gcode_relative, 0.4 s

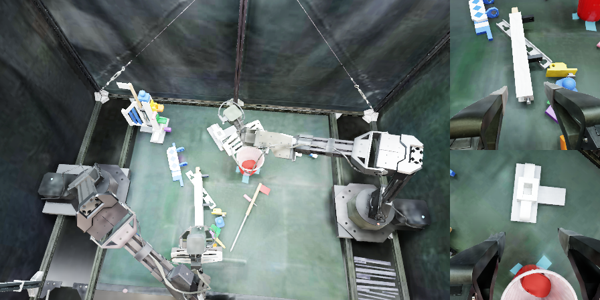R 210 8 132, 42 37 -83, 69 -73 2, 60. L -111 100 86, 86 9 -50, 10 -99 0, 42. Camera -229 14 984, 42 2 -91, 8 -100 1

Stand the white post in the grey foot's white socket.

T1 G91 G1 X0.2 Y0.5 Z-0.5
T2 G91 G1 X1.8 Y1.4 Z-23.4 A-1.7 B-2.5 C1.2 S42.3
